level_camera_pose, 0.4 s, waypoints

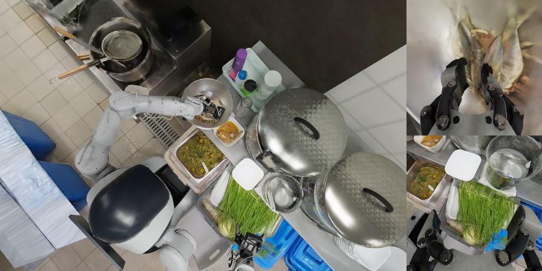R 229 1120 -285, 29 57 77, 93 1 -36, 120. L 42 1291 343, 41 88 23, -40 40 -82, 23. Camera 1348, 1 99 14, 100 -1 0
R557780179529557577593501464120 L510823336541588523460540418023

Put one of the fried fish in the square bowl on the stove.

L513830338540589523459540418022
